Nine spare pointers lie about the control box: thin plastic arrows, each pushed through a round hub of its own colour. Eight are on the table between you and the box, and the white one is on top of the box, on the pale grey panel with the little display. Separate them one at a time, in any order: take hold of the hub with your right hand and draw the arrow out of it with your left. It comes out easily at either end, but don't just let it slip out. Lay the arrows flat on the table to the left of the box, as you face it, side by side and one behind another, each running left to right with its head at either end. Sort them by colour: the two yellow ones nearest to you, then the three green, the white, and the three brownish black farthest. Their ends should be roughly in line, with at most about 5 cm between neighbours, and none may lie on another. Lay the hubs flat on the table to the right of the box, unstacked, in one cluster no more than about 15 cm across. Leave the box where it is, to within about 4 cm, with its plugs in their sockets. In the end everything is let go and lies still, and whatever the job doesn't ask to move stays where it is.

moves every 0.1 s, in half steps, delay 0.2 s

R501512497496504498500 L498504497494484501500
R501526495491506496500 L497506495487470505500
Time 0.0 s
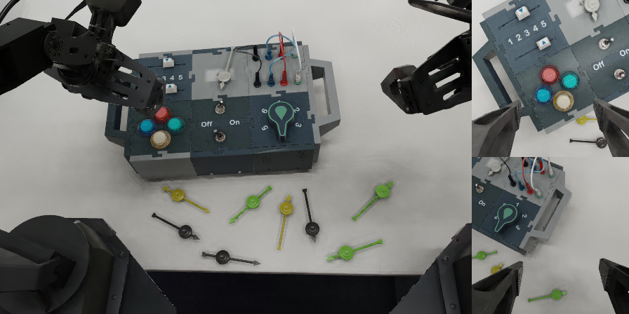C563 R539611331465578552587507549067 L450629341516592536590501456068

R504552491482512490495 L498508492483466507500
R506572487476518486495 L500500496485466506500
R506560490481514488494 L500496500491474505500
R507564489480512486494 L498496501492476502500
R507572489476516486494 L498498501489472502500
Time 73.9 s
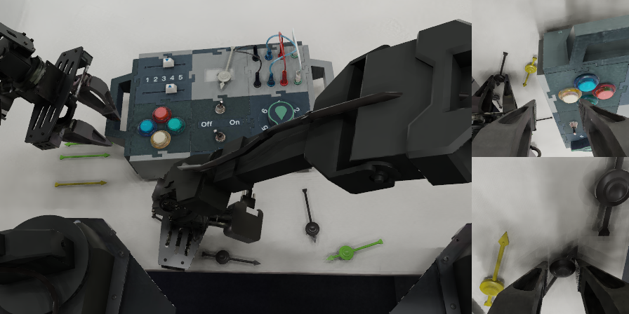C563 R459675302483598502484499401023 L436642333541591492518500598039

R523440512 L550504471
R539450514500492504500 L551506468498502497500
R556452513500488504500 L558508461498502497500
R566448517500486504500 L570510454497504495500
R570450517500486504500 L571510456499504494500
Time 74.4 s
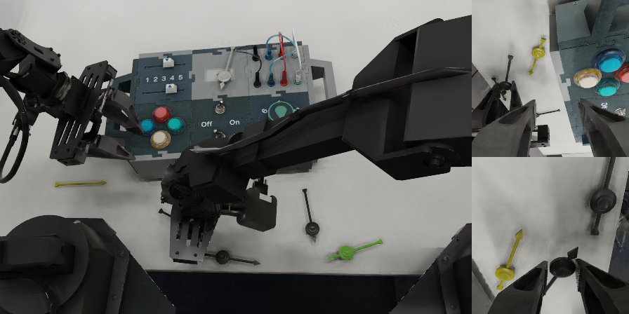C563 R466666302483599500491499400023 L447643326543590491520500598039

R572452516500486504500 L571510456
R566458514500488504500 L564510460498502497500
R547470512500492504500 L546508468
R540476509500492504500 L538508478498502497500
R537478508499492503500 L535508481
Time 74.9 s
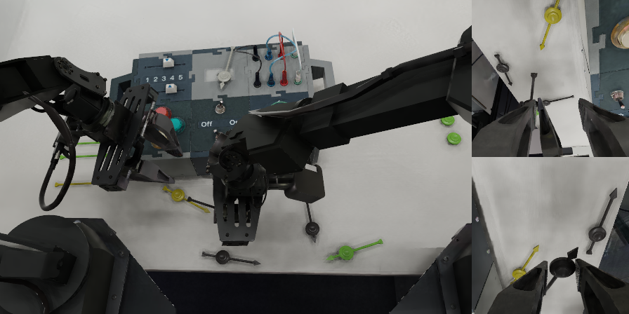C563 R480657305480598498503499400023 L462645317545589489523500597039

R535480507499494503500 L534508482
R530482508 L528508481497502499500
R526486505500496500500 L523508484
R522488506 L517508485
R516494504 L510508489
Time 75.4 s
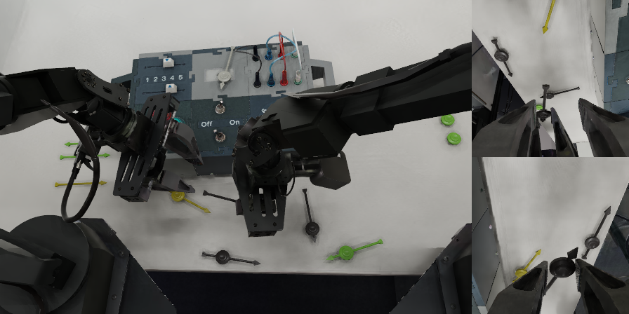C563 R487652306478598497509499400023 L469646314547588490524499597039

R512494505500498500500 L508506490
R516494504 L511508491497500499500
R516494504500498500500 L512508488
R519494505 L512508488
R513494506501498502500 L510508489
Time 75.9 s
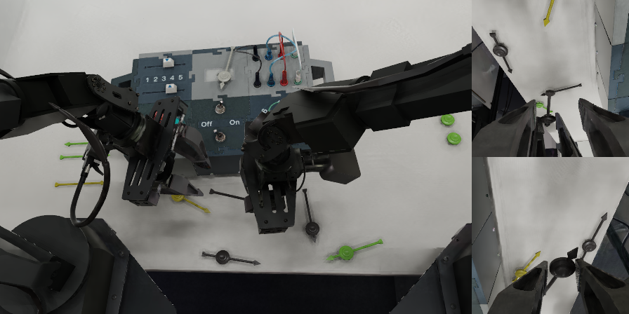C563 R489651306478598497511499401023 L472646313547587490524499597039

R509496504 L505506492
R505498504 L501506495
R503500505 L499506494
R503500505 L499506494
R503500505 L499506494
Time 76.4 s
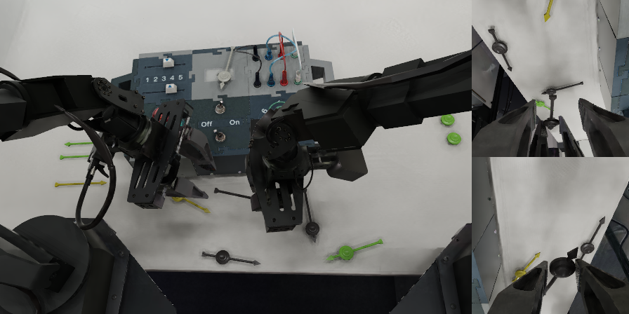C563 R491650306478597497512500401023 L474646312548587490525498597039

R504502502 L500504496
hold
hold
hold
hold
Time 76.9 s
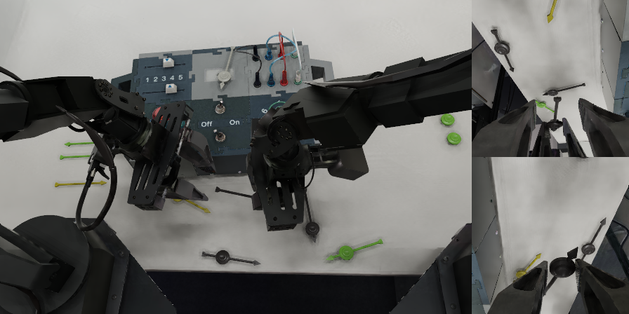C563 R492650307478597497512500401023 L473647311547587489525499597039

L506506499497500499495
L514512496497502499495
L532516495500504500494
L545520494502506499494
L545510497503506498494
L538502501503504498494
L525496506505502497494
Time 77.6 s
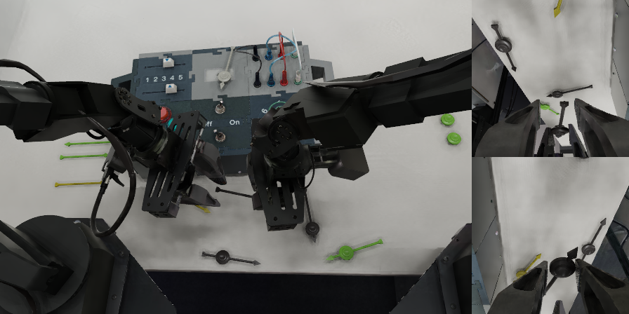C563 R492650307478597497512500401023 L477651309546587486525502597031

L514494508503500498494
L510494508503500498494
L508494509503500498494
L507494508503500498494
L506494506502500499494
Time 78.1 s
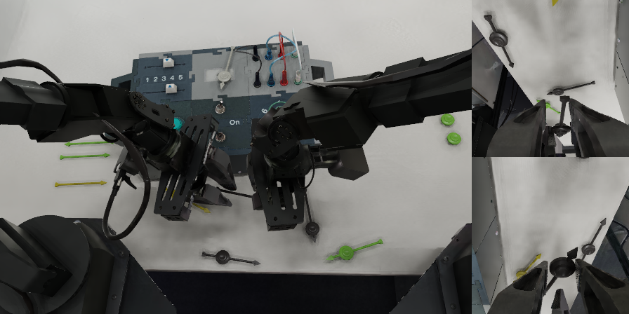C563 R492650307478597497512500401023 L481651308546587486527501596020

L504494507502500499494
L505496504502500499494
L502498503502500499495
L501498502502500499495
L501498502502502499495
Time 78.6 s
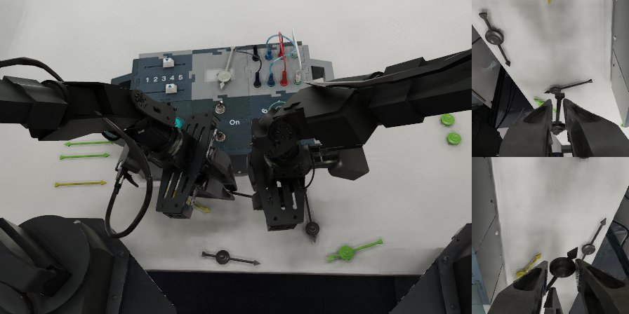C563 R492650307478597497512500401023 L482651309547587487527500596008

hold
hold
hold
hold
L489500504500500500507
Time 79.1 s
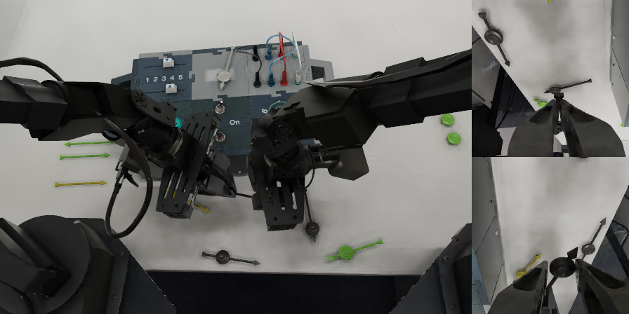C563 R492650307478597497512499401023 L482651309547587487527500596002

L476500507
L458502511
L444506512
L431508517497494502500
L424506521497494502500
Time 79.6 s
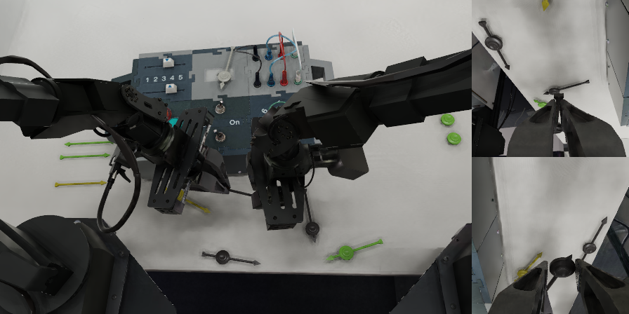C563 R491650307477597497512500401023 L479650311548587487528499596002

R506500503 L424496529497492502500
R511498507 L428486535498490504500
R519498512 L434480541498492504500
R513496511 L456486531
R522494517500494500500 L456484535499494503500
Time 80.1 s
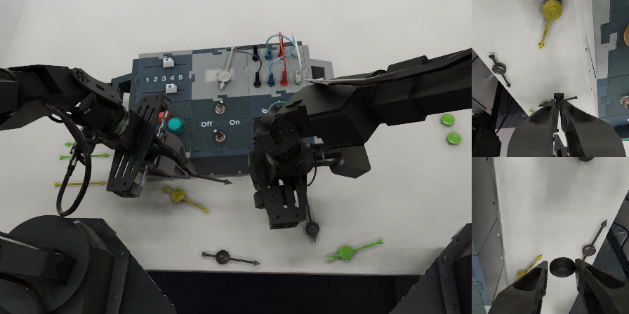C563 R493650308478598497513500401023 L464649318547587489524500597002

R533492525500484500500 L453480542499494503500
R544492532500480500500 L443474552500492504500
R533492525500488500500 L456480540499494503500
R533494525498486501500 L456482540499494503500
R537492527500478500500 L450482546498492504500
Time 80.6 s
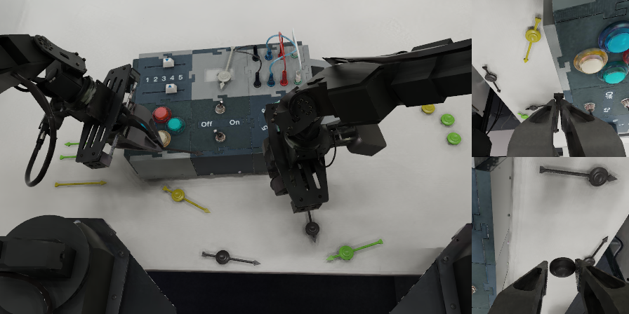C563 R499649312479598495522500402023 L454644327546588491520499598002

R545490534500476500500 L440480552498490504500
R536492525500484500500 L453488539497492502500
R533492525500484500500 L452492537498494501500
R539494526500480500500 L445492544499494503500
R545492534500476500500 L435490552499492503500
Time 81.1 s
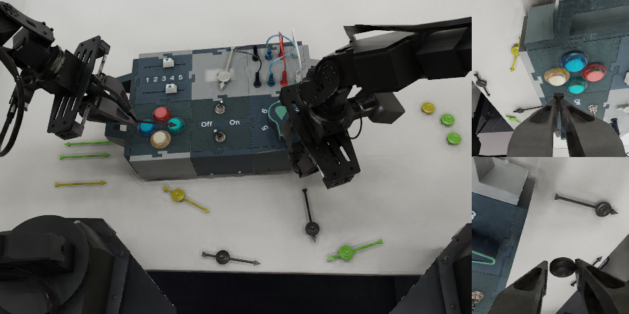C563 R507648318480598491538499407023 L444640337545589493515500599002

R535492528500484500500 L451494538498494504500
R531492528500484500500 L449498539499492503500
R532490535503478501500 L444502542499492503500
R540492541503476501500 L432502550499490503500
R532494535503484501500 L447502536497492502500
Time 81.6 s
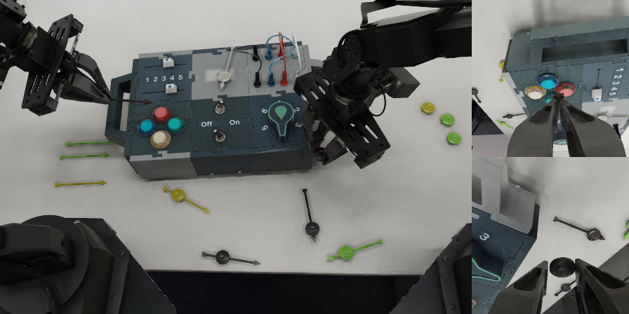C563 R516647323483598487553498415023 L433638346544590495511500599002

R533500532503482501500 L447502536498494501500
R535502535503478501500 L442502543499494503500
R542506540502476499500 L430502551499492503500
R531504533502484499500 L445502537499492503500
R534508534502482499500 L447510536499492503500
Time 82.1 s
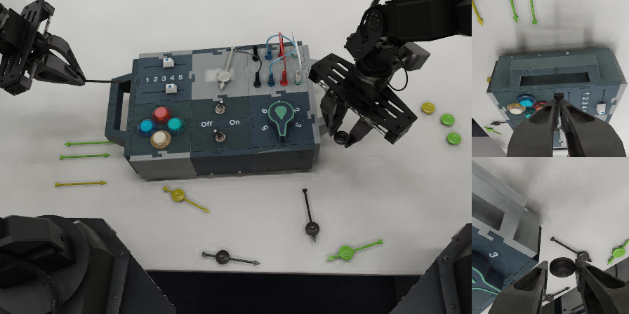C563 R524647329485598485568499426023 L421638356543590497506500600002

R540514537503474501500 L443520541499492503500
R546516543503474501500 L439522545499492503500
R549520543502474499500 L444542535499492503500
R549526543502470499500 L456560528500494504500
R544526539502474499500 L465562523499494503500
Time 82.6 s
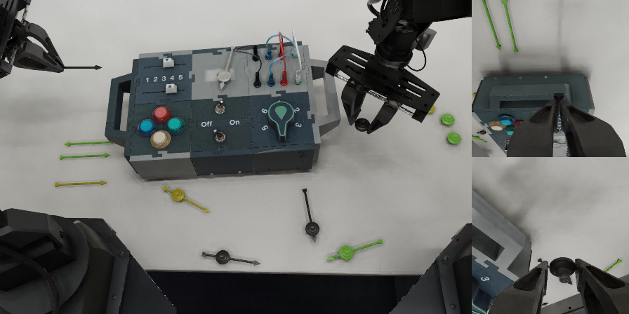C563 R533650336488598483580499441023 L409641365541591499501501600002

R541524538503476501500 L477568516
R539524539503474501500 L485574506
R541524538503474501500 L490580503
R530518531504482500500 L495560499
R533520536504480500500 L497562495
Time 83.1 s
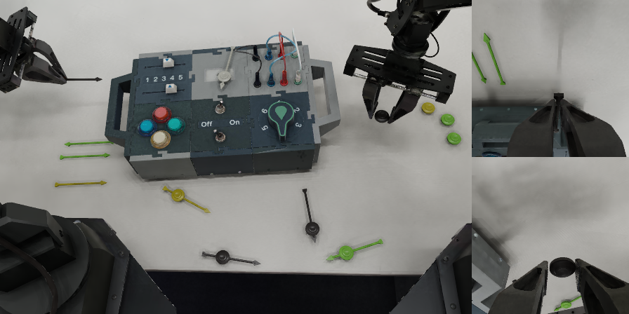C563 R543655342492598481592499460023 L405656368540592499499501600002

R543526542504472500500 L496572493
R540526541503474501500 L498568492
R546530543503474501500 L498548492
R546534543504470500500 L496530493
R541530538504474500500 L498520492
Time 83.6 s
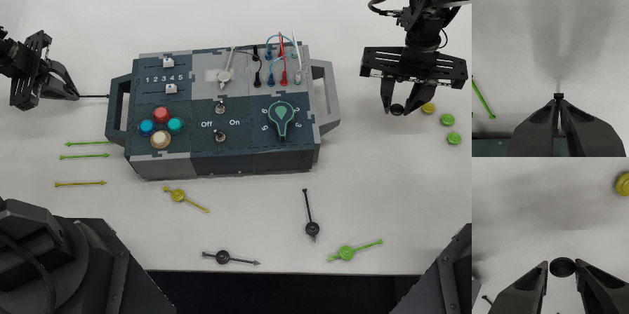C563 R551661348496598480598500479022 L404670369540592500499501600002

R530532531504480500500 L499512494
R521532525504484500500 L497508495
R516530523504488500500 L497506495
R514524520503490501500 L496506493
R511520519503492501500 L499506494
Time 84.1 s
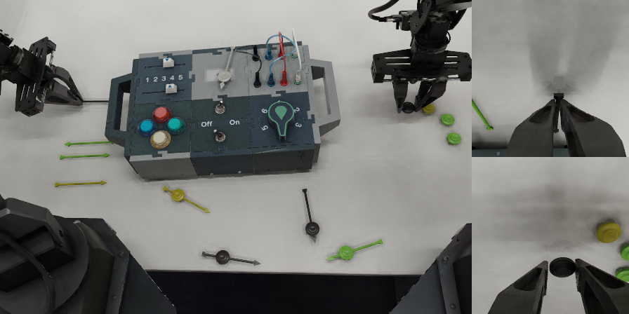C563 R558669353500598480600500497022 L404674369540592499499501600002

R510514517505494501500 L497504495
R505510513 L496504493
R503510512 L499502494
R501514509 L495502496
R502514508 L497500495
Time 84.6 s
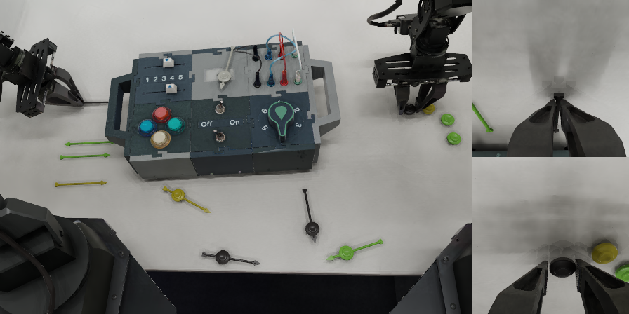C563 R560673355500598481600500502022 L404674369540592499499501600002

R501512506 L500502496
R502506508
R501502509
R503500510
R501500509
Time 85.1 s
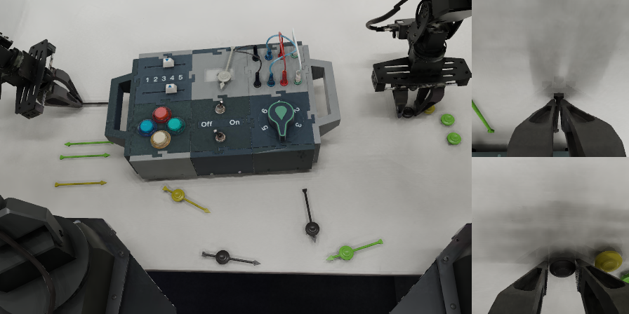C563 R560675355500598481600500503022 L404674368540592499498501600002

R501500509
R501502509
R501500509
R501500509
R501502509
R501498509502500499514 L500498500503500501514
R501496509502500499511 L501498497500502500513
R501484509503500501506 L500484500500502500508
R501472509 L498470504
R492460495503496501507 L510448494503502501525
R486452485505490501507 L520428486504502502525
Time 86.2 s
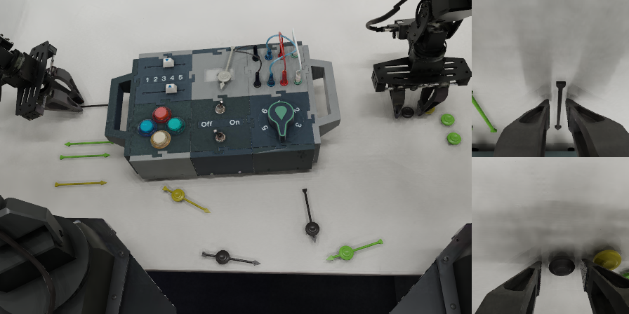C563 R560674354501598480600500503034 L405674367541591498499502600014

R483460480505488501500 L523434484504502502514
R476470475505482501500 L534440475503504501500
R474478467505476501500 L545442466502506499500
R471482463507470500500 L552440462503508501500
R479484475507478500500 L540454474501506502500
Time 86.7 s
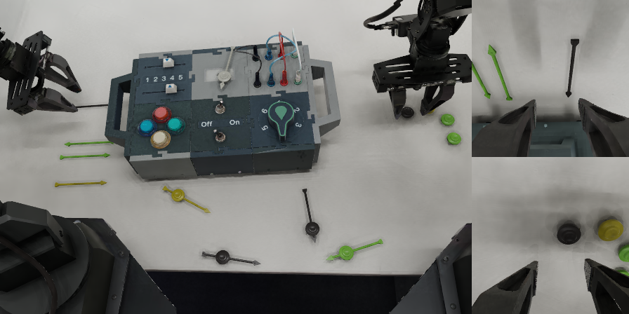C563 R558668351501598481600501508040 L408664363540591499500501600039

R479488475505478501500 L540458469500506500500
R478490471505476501500 L546454464500508500500
R471488463506472503500 L552448458500508500500
R478490474505478501500 L540462469501506502500
R479490473505478501500 L542468466502506499500
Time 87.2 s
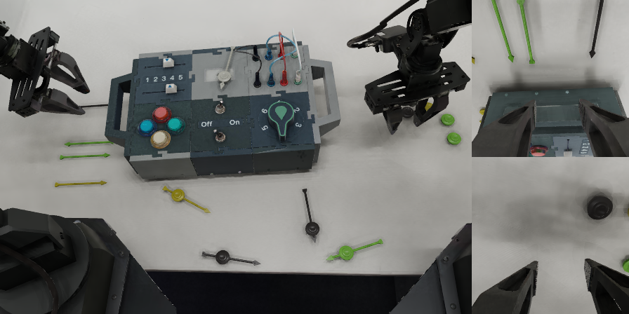C563 R554666342504599484596501528040 L418653355541591497505501600039

R477492469505474501500 L549470457502506499500
R473490462506470503500 L558466449500508500500
R479492473506478503500 L547476465500506500500
R478494471505478501500 L548482463500506500500
R476492468504476502500 L553488452499506498500
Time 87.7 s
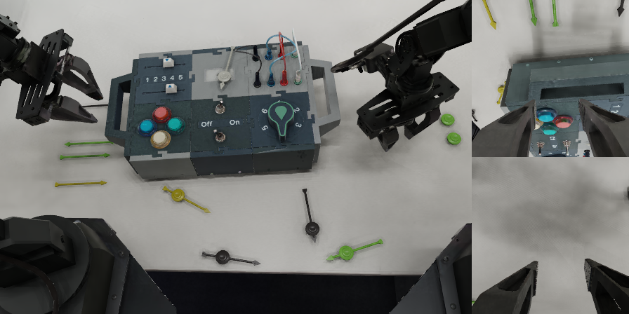C563 R549664334506599487589501546040 L428646346540591496509500600039

R472492461505470504500 L564486446500508500500
R478494471504478502500 L548490463500506500500
R478494467504476502500 L548492460500506500500
R474494455504470502500 L553494452499506498500
R474492460505470504500 L552496455499506498500
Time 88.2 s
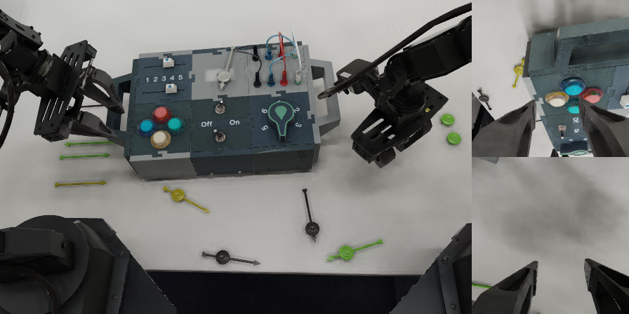C563 R545663327506599490580501560040 L438643336540591494514500599039

R469492451505466504500 L541498464
R465492444506460506500 L530498473500504500500
R460492433503454505500 L519500484
R459492431503452505500 L512502493
R461492430503454505500 L505502497
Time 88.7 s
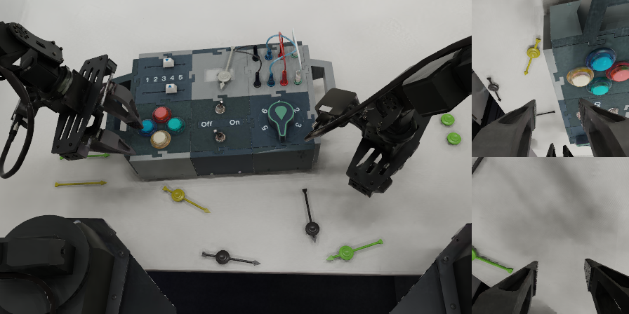C563 R540662318506600494565501576040 L446642329541591493517500599039

R461492430503454505500 L503502498
R462494432501456506500 L503502498
R465496437501460506500 L503502498
R474498452501470506500 L503502498
R479504461500476504500
